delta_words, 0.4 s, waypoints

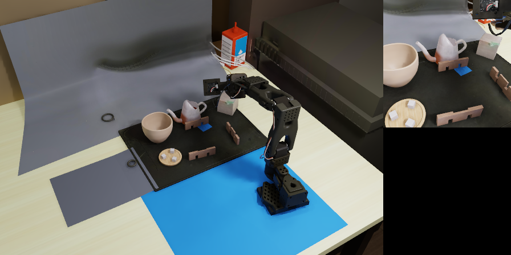R 97 636 905, -29 61 74, 7 78 -62, 5. Camera 758, 0 66 75, 100 0 0

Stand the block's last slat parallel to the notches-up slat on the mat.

R right 2 up 18 near 2 tipnear 10 cw 8 tipleft 6 close 5
